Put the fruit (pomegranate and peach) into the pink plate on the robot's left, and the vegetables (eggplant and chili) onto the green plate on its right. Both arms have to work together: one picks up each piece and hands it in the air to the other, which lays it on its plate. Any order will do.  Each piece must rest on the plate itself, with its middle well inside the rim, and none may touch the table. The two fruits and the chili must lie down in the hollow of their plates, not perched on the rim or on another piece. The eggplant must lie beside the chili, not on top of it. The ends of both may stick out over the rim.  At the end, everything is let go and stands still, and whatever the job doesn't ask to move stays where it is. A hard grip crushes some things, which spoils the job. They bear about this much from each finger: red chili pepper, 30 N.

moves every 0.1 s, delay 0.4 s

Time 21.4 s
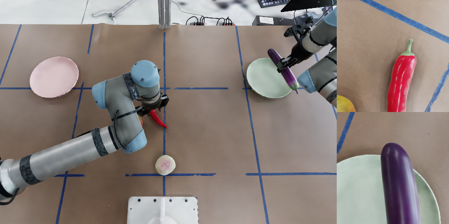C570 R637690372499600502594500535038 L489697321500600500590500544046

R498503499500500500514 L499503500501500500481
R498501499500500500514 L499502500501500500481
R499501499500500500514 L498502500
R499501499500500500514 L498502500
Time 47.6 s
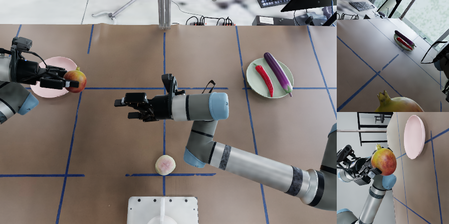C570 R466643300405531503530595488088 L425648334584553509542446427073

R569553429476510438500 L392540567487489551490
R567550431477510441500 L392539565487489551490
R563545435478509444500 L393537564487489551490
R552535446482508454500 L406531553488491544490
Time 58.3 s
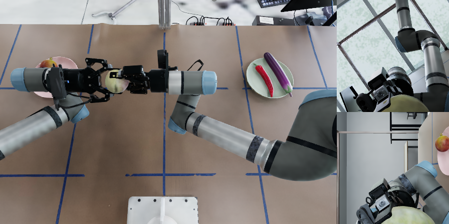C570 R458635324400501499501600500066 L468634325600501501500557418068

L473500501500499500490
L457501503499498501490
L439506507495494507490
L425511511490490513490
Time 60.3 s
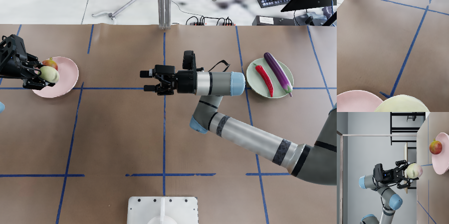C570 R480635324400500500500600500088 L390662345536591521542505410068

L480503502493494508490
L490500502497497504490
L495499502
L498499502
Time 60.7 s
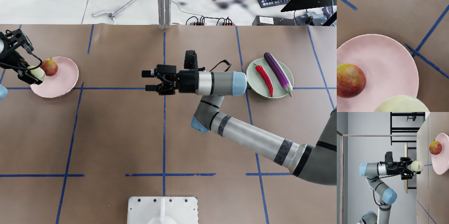C570 R481634324400500500500600500088 L369670349505600504561500421068

L499499502
L499499502
L500499502
L500499502
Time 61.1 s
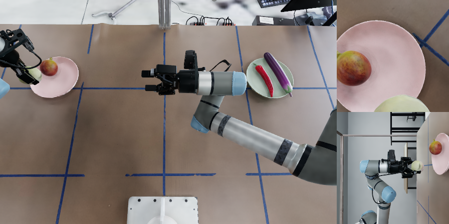C570 R481634324400500500500600500088 L366670349500600500564500423068

L500498502
L500498502
hold
hold
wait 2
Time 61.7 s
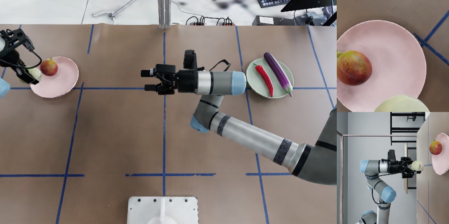C570 R480634324400500500500600500088 L366670349500600500564500423068

L503508502500497500490
L506515505500495500490
L512533510500491500490
L518549514500487500490
L520562515500486500490
L520569515500486500490
L516564511500490499490
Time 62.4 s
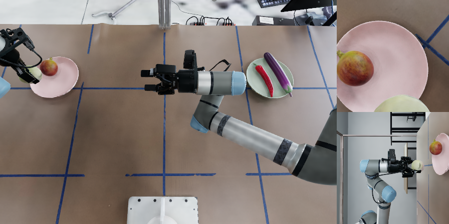C570 R480634324400500500500600500088 L366671350500600500566500425068

L511557507500493499490
L507543503500496500490
L504531501
L503519500
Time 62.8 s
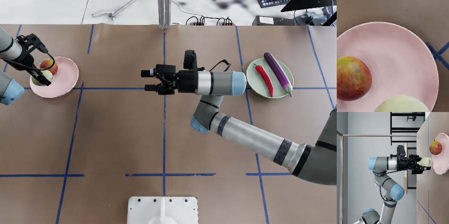C570 R480634324400501500501600500088 L370684354500600500574500433068

L502511499
L502506499500500500519
L501503499500500500519
L501502499500500500519
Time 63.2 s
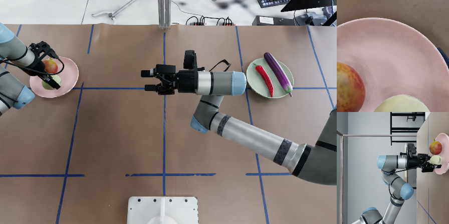C570 R481634324400500500500600500088 L372695355500600500577500436068

L501502499500501500519
L501496499500501500514
L502490499
L501475497
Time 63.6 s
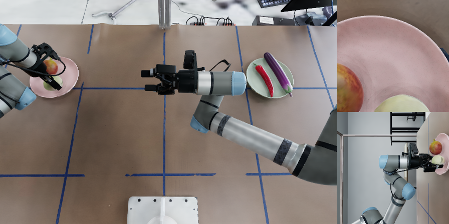C570 R481634324400500500500600500088 L372697355500600500577500436070

L499460496
L491444488
L484432480
L476428471
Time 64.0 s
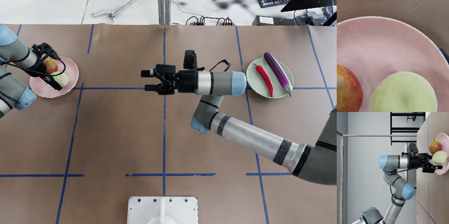C570 R481634324400500500500600500088 L372696355500600500577500436087

L469427463
L471439464
L474450467
L482467476
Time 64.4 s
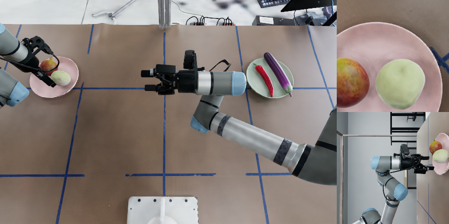C570 R481634324400500500500600500088 L371684353500600500577501436087

L489480485
L494489491
L497495495
L498498497
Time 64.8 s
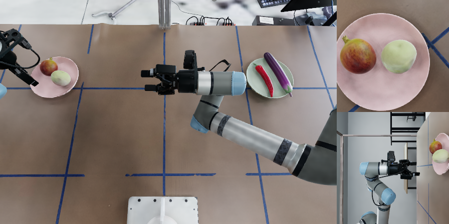C570 R481634324400500500500600500088 L364669346499600500577501436087

L499499498
hold
hold
hold
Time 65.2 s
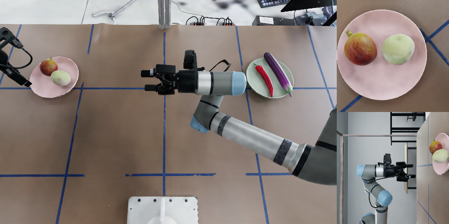C570 R481634324400500500500600500088 L362665343500600500577501436087

hold
hold
hold
hold
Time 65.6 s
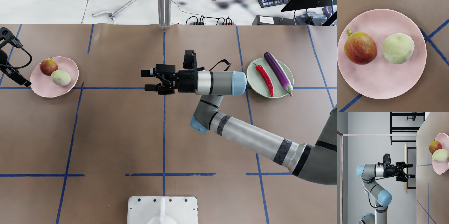C570 R481634324400500500500600500088 L362665343500600500577500436087

hold
hold
hold
hold
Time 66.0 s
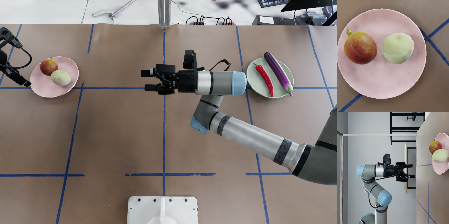C570 R481634324400500500500600500088 L362665343500600500577500436087

hold
hold
